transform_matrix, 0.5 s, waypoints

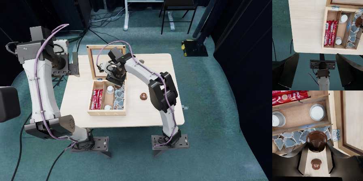R 341 70 122, 10 46 -88, 97 -23 -1, 41. L 269 279 316, 47 2 -88, 3 -100 0, 87. Camera -143 -31 866, 50 -1 -87, -3 -100 0
right matrix: 0.204 0.973 0.104 0.341 0.857 -0.229 0.462 0.070 0.473 -0.005 -0.881 0.122; gripper: 0.041
left matrix: 0.883 0.034 0.468 0.269 0.029 -0.999 0.020 0.279 0.468 -0.004 -0.884 0.316; gripper: 0.087

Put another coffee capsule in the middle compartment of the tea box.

right matrix: 0.073 0.997 0.011 0.318 0.930 -0.072 0.361 0.123 0.361 -0.016 -0.933 0.121; gripper: 0.034
left matrix: 0.883 0.034 0.468 0.269 0.028 -0.999 0.020 0.279 0.468 -0.004 -0.884 0.317
